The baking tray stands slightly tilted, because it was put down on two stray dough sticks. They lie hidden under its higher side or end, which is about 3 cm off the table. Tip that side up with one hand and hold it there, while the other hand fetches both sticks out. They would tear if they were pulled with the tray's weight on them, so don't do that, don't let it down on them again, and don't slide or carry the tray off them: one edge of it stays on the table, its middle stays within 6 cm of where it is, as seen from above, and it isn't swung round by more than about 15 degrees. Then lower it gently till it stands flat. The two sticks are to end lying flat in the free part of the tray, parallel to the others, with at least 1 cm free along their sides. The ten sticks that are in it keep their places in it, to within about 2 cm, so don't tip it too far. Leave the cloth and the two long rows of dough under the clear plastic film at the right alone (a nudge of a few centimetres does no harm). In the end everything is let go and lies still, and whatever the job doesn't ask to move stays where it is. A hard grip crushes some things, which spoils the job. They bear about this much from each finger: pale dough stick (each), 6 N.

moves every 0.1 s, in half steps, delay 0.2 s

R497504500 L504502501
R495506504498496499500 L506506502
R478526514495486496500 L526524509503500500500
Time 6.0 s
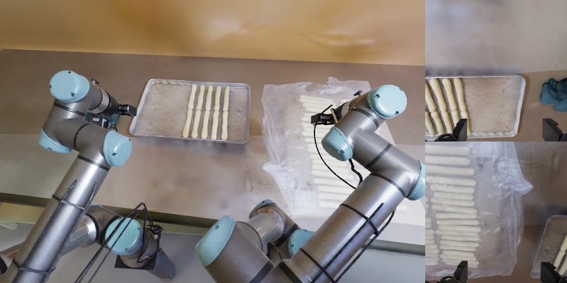C556 R607664381506587550400503507088 L423668393503587549400499509087

R464544523494478495500 L543540512506500499500
R440574538489462492494 L574566521508500499495
R422596550485452489494 L596586527511500498495
R404618561482440484489 L619606534514500498491
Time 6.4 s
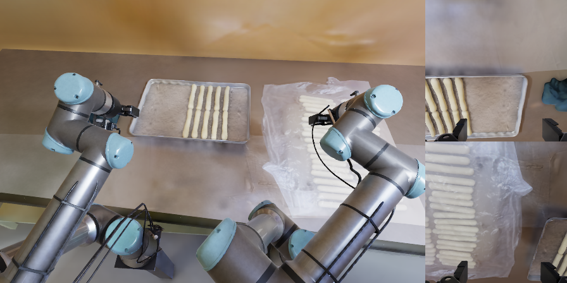C556 R605666383505587549400504502088 L426670393503586550400499509087

R391632569480432483489 L632620539517500497491
R379646575477426481489 L646632541518500498492
R371654580477420481490 L654640542520502497492
R368658580475420480490 L657642542520502497492
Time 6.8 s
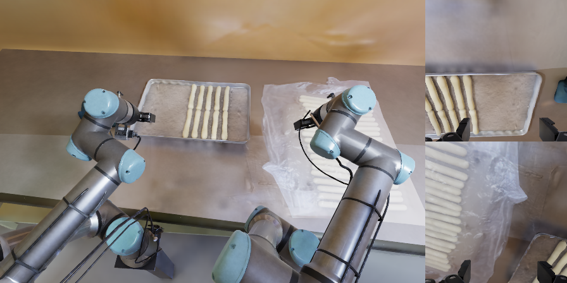C556 R595679390499590543403509479080 L439682398504584555400499509080

R368656580475420480491 L657642542520502497493
R371656577477422481491 L656640541518500498492
R373654576476422482492 L653638541518500498493
R369658578476420482490 L656640541518500498492
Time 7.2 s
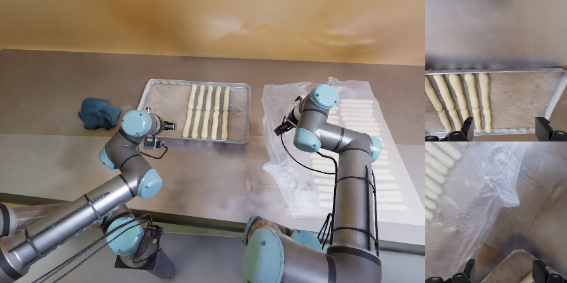C556 R579697400494594532416513447070 L458699403505579561400499509073

R368660580474418481491 L659644543520500497492
R369656583475418480490 L657644542520502497492
R370656581475420480491 L656644541520502497493
R375650578477424481491 L648638538518502498493
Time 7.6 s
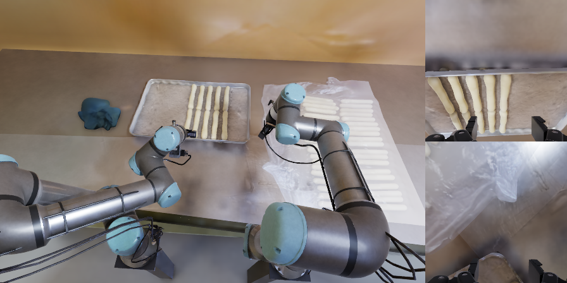C556 R564716409493598520439511422062 L477715409506574567400499509065

R380644574478426482492 L641632537517500497494
R396626566482436484493 L623616532514500498495
R409610558485444487494 L608600528514500498495
R432580542487458491500 L581574521510500500500
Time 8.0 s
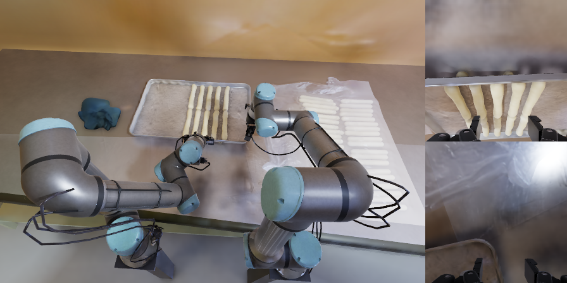C556 R551732417496599509464507407055 L493730413507569572400500510059

R453556530492470494500 L555552515507500500500
R473534517495482496500 L533532509
R486518509497490498500 L518518506
R492510504 L510508503
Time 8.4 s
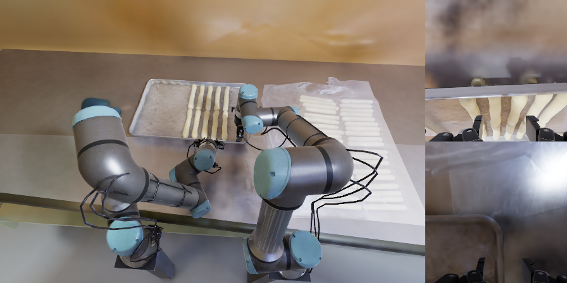C556 R540745424499600502487502401049 L506742416507565576400500510055

R495504504 L506504502
hold
hold
hold
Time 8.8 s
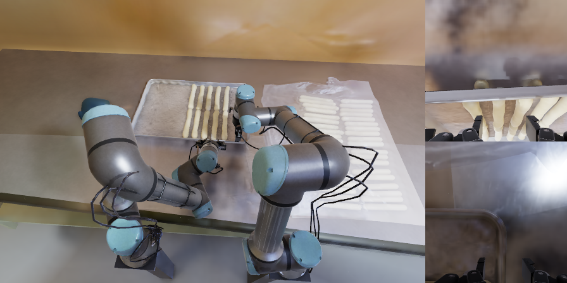C556 R539747425500600501490501401049 L508744417507564576400499510055

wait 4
R500506500
R498512499
R493530500
R488548499
R487562498
R487570498
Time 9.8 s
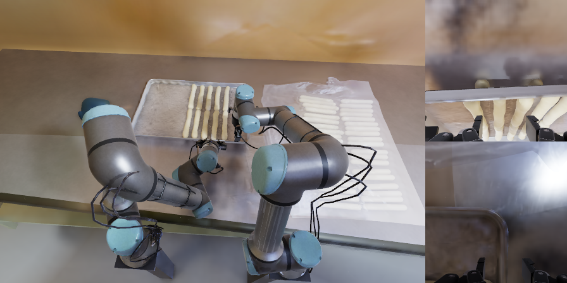C556 R538748425500600501490501400049 L508743417507564576400500510055

R490566497
R492560497
R496546499
R497534498
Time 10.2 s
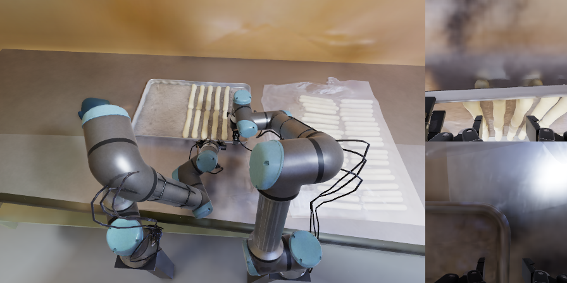C556 R537755425500600501490501400049 L508743417507564576400499510055

R498522499500500500460
R500514497500500500460
R500508497500500500460
R500506497
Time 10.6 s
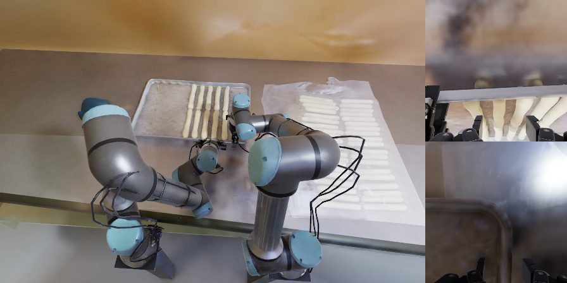C556 R536760425500600501490501400049 L508743417507564576400499510055

R501504498500500500463
R501504498500500500478
R500502500500500500489
R500502500500500500489
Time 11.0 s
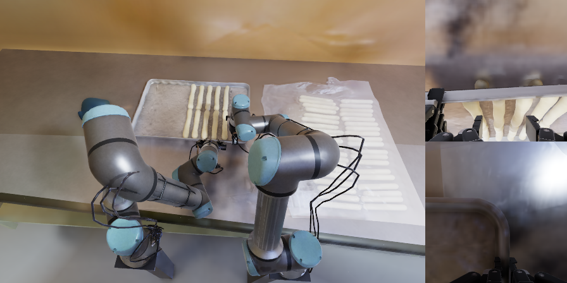C556 R536761425500600501490501400011 L508743417507564576400499510055

R500500500500500500489
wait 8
R500498500497500500490
R500496500
R502494501494500501490
R503492502492500501490
R502488504492500501490
R504486505494500501490
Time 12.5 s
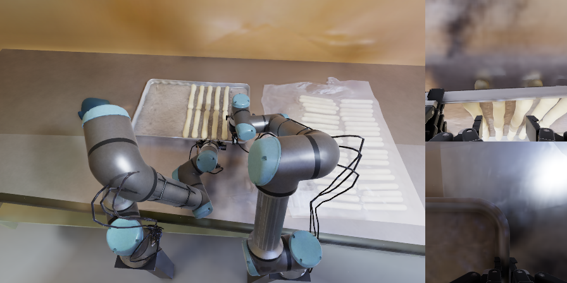C556 R536760425500600500491500400011 L508744417507564576400499510055

R504476505494500501490
R503468507
R503448510492500501490
R502428514490500500490
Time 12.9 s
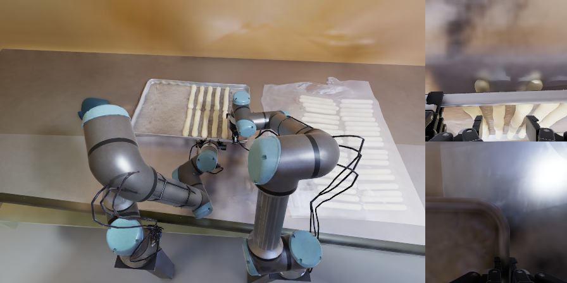C556 R536759425500600497491497400011 L508744417507564576400499510055

R503404520486500502490
R503384527484500501490
R504370535482502502490
R504360542480502503490
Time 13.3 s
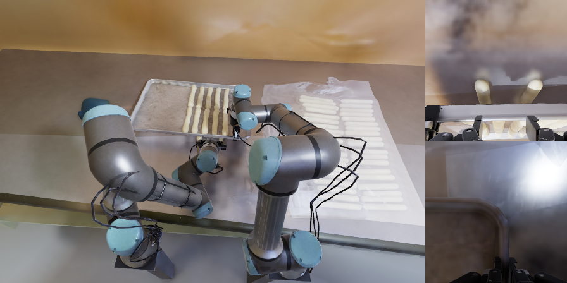C556 R537752426500600492491492401010 L508744417507564576400499510055

R505360548476502502490
R507364549472500505491
R505378548473500503491
R504390545473500503491
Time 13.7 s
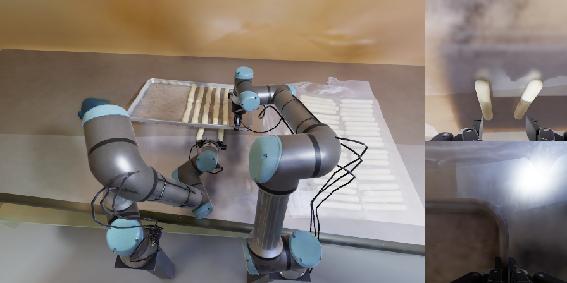C556 R537736431499599483490483402009 L508744417507564576400499510055

R504416535479500502492
R503436530483500503492
R503458520489500502492
R503476512
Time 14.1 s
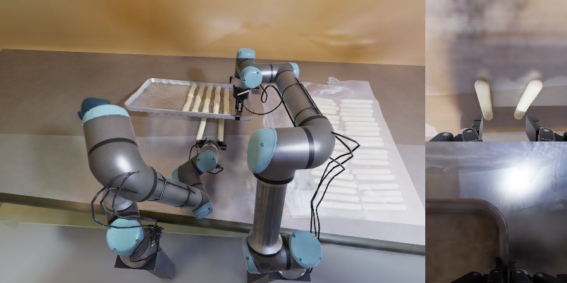C556 R538723436498596472491472404009 L508744417507564576400499510055

R503486507
R502492504
R502496501
hold
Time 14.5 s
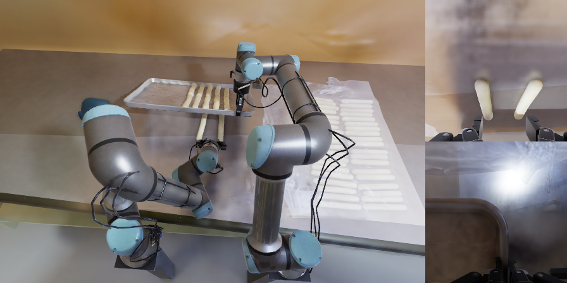C556 R538719438497595469491469405009 L508744417507564576400499510055

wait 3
L502502504
L501504508
L510514527
L516524546
L526538573
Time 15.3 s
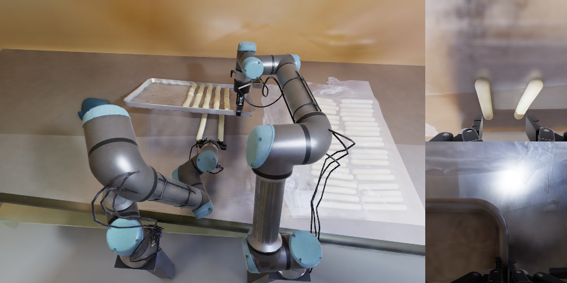C556 R538719438497595468491468406009 L508744417507564576400499510055

L534548596500498500500
L540558615
L544564628500496500500
L545568633
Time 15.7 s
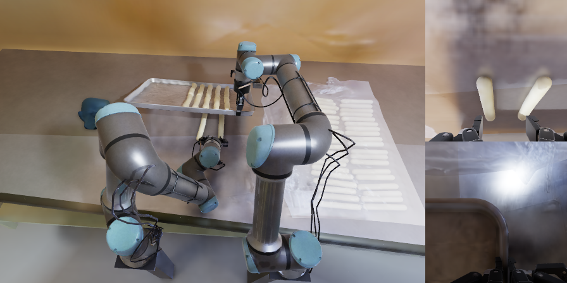C556 R538719438497595469491469406009 L511747425507564576400499510055

L546570634
L540564622
L536558610500498500500
L528544581
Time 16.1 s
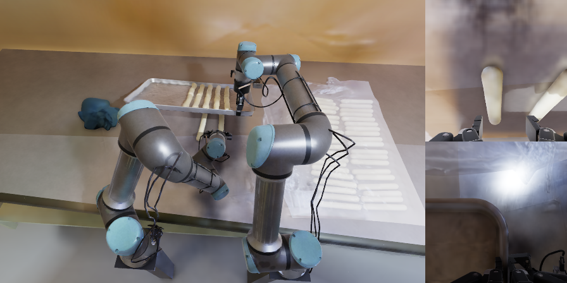C556 R538719438497595469491469405009 L516755441506564576400500508055

L519532558
L511520535
L506512519
L502508511
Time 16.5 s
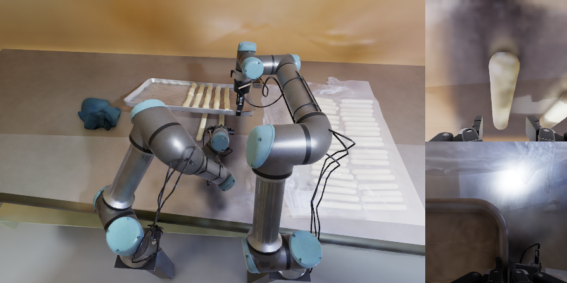C556 R538719438497595469491469405009 L520760451506564576400500508055

L501506506
L499504502
hold
hold
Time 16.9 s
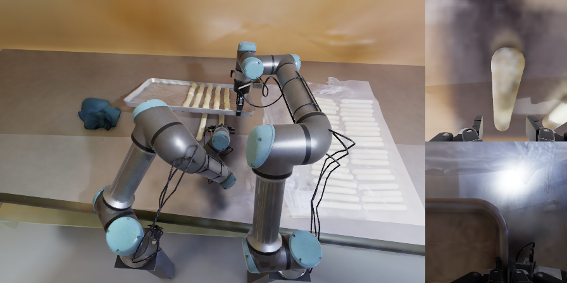C556 R538719438497595469491469406009 L521761453505564576400500507055

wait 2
L499504502
L500508507
L500520517
L500532527
L502538531
L503542534
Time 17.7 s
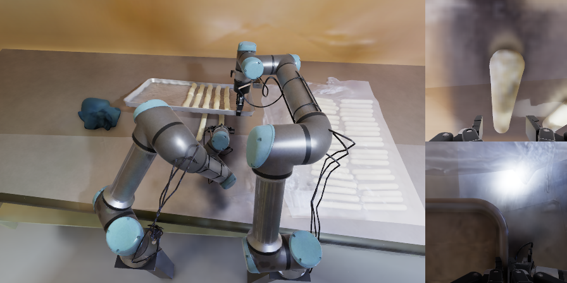C556 R538719438497595469491468406009 L520763454505564576400499507055

L502534528
L504528522
L502518514
L503510510
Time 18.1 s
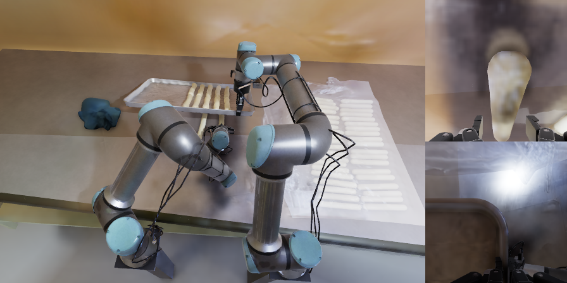C556 R538719438497595469491468406009 L521767458505564576400499507055

L501504506
L502502504
hold
hold
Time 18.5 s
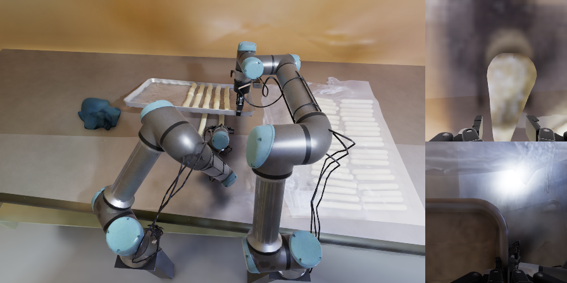C556 R538719438497595469491468406009 L521769459505564576400500507055

L502502501
L500504500
L500506500
L500506500
L500508500
L500508500
L500508500
L500508500
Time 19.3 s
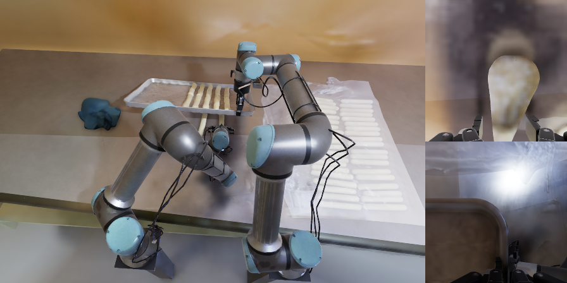C556 R538719438497595469491468406009 L521770459505564576400500507055

L500508500
L500508500
L500500500
hold
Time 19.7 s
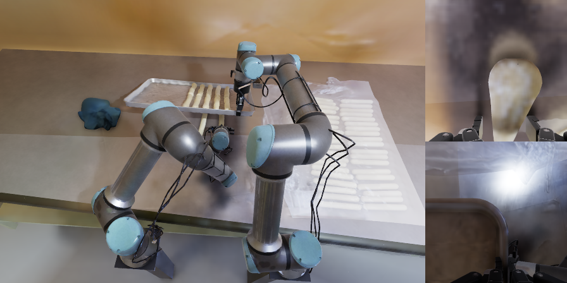C556 R538719438497595469491468406009 L521771459506564577400500507055

L498498499
L498496499
L500494497
L500492497
L500492497
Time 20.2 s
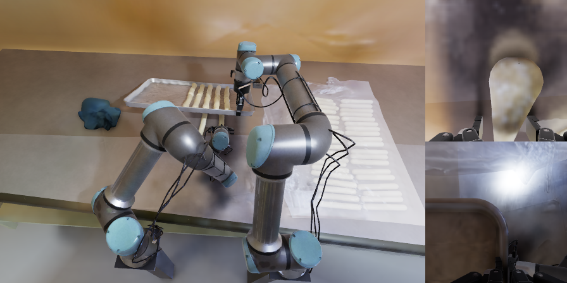C556 R538719438497595469491469406009 L521771460506564577400500507055

L498488499
L498486499
L498486499
L498490499
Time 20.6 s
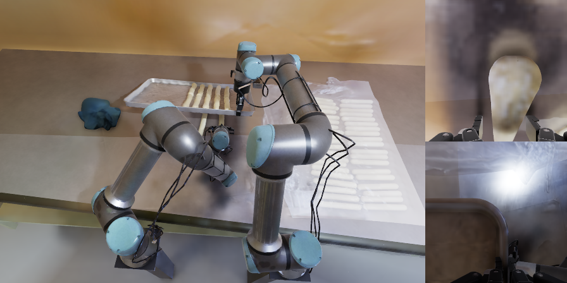C556 R538719438497595469491469406009 L521770459505564576400499507055

L498492499501500498476
L498494499501500498476
L498496499501500498476
L498496499
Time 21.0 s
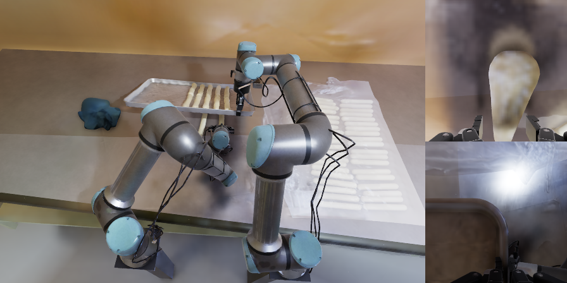C556 R538719438497595469491469406009 L521769459505564576400500507054

L498496499500500500492
hold
hold
hold
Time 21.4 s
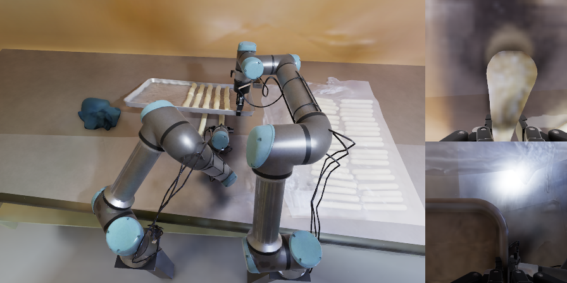C556 R538719438497595469491469406009 L521769459506564577400500507031

hold
hold
hold
hold
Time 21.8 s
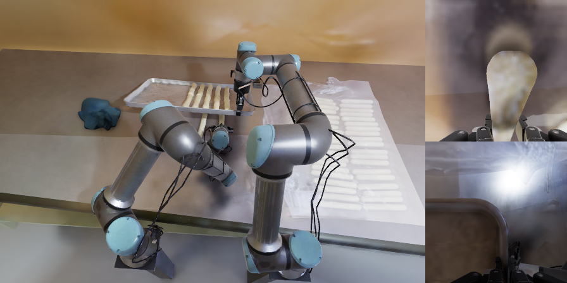C556 R538719438497595469491469406009 L521768459506564577400500507031

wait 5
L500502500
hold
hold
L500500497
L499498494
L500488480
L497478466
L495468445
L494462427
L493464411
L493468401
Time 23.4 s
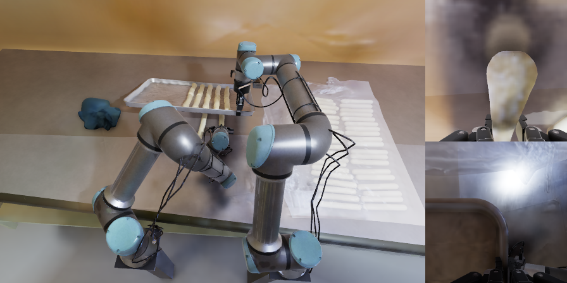C556 R538719438497595469491469406009 L521767456506564577400500507031

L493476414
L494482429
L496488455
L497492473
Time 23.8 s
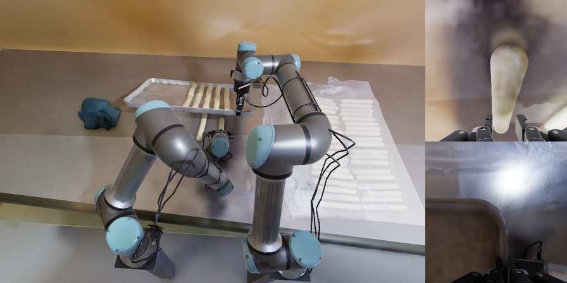C556 R538719438497595469491469406009 L520763445506564577400500507031

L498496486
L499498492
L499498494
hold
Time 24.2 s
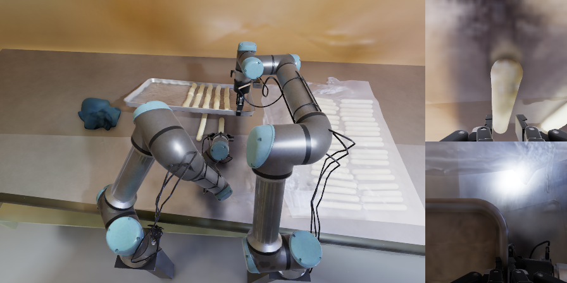C556 R538719438497595469491469406009 L519762441506564577400500507031

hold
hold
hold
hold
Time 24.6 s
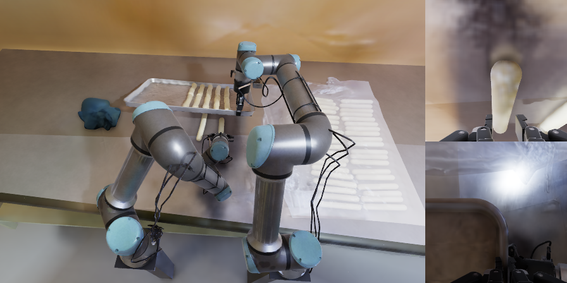C556 R538719438497595469491469406009 L519762440506564577400500507031

L501500506500500500517
L501500508500500500517
L502502511500500500517
L501504516500500500517
L502512524500502500500
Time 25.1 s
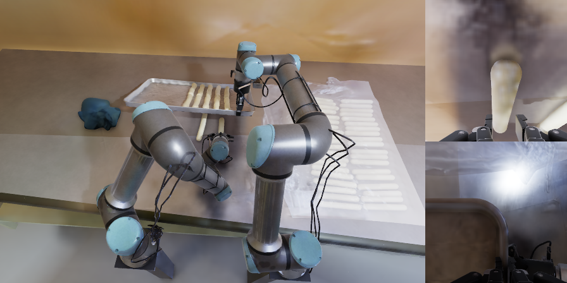C556 R538719438497595469491469406009 L519761441506564577400500507038

L503516534
L505524538
L505530541
L504536535
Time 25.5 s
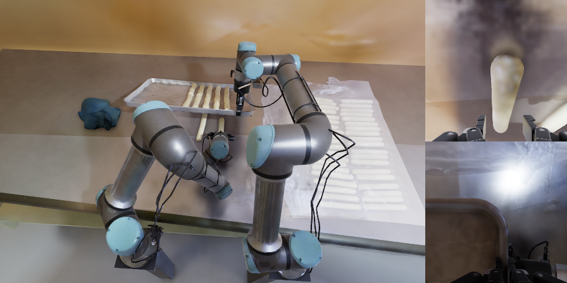C556 R538719438497595469491469406009 L520762443506564577400500508048

L504538532
L502534524
L502530518
L501520513500502500483
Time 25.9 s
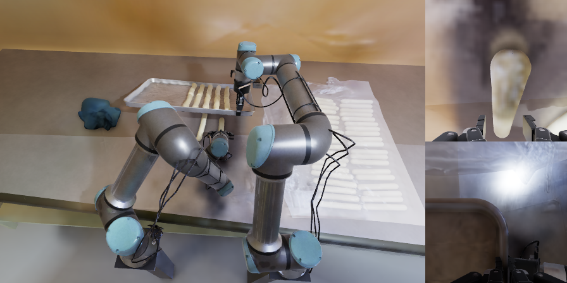C556 R538719438497595469491469406009 L520766447506564577400500508048

L501514508500502500483
L501508506500502500483
L500506503
L499504502
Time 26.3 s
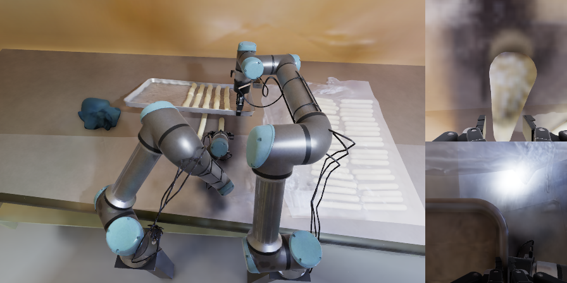C556 R538719438497595469491469406009 L520768449507564577400500509040

L499504502
L499504502
hold
hold
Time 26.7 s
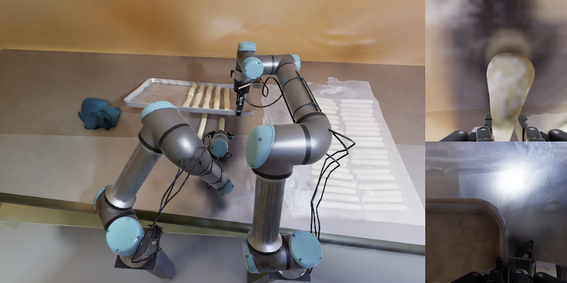C556 R538719438497595469491469406009 L520768449507564577400500509031

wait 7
L500504500
L500508500
L500506500
L500506500
L501504498
hold
hold
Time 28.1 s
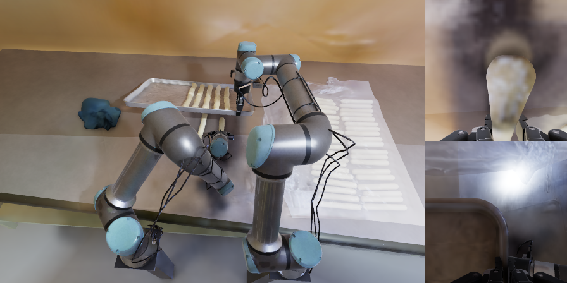C556 R538719438497595469491469406009 L520769450507564577400500509031

hold
L500498497
L500494497
L499488492
L499482487
L501480486
L501480486
L503484490
L501488491
